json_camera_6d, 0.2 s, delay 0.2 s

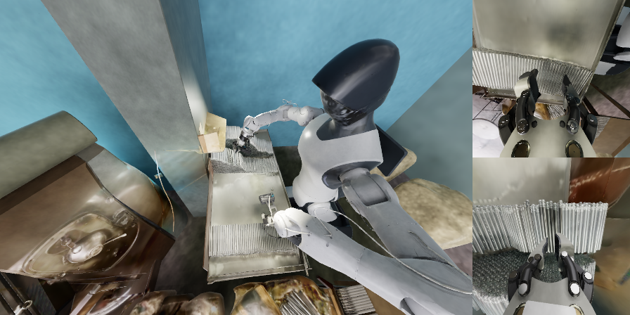R -9 -44 1087, -47 77 43, -86 -29 -42, 12. L 172 312 746, -10 32 94, 97 -18 16, 43. Camera 1009, -1 -64 -77
{"right": {"position": [-0.009, -0.044, 1.087], "rotation": [0.202, 0.566, -0.799, -0.857, -0.293, -0.425], "gripper": 0.012}, "left": {"position": [0.172, 0.312, 0.746], "rotation": [-0.223, -0.931, 0.290, 0.970, -0.181, 0.163], "gripper": 0.043}}

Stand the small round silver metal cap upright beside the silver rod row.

{"right": {"position": [-0.031, -0.040, 1.094], "rotation": [0.242, 0.592, -0.769, -0.854, -0.246, -0.458], "gripper": 0.010}, "left": {"position": [0.197, 0.288, 0.797], "rotation": [-0.216, -0.931, 0.294, 0.973, -0.179, 0.149], "gripper": 0.042}}
